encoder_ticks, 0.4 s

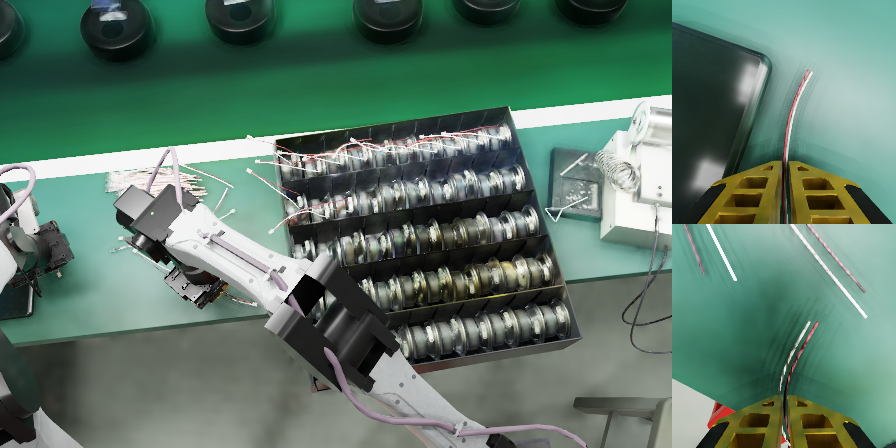R joints 48 144 126 -76 0 4, 312 119 27, -5 -5 -100, 69 -72 0, 2. L joints 22 114 69 -24 1 1, 401 389 18, 35 13 -93, 35 -93 0, 3. Camera 25 -47 919, 38 -3 -92, -11 -99 -2
2596,3684,3479,1182,2053,2099,2,2296,3343,2832,1780,2060,2057,3

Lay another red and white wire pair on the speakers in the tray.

2596,3663,3524,1154,2054,2099,0,2298,3302,2879,1747,2062,2057,0
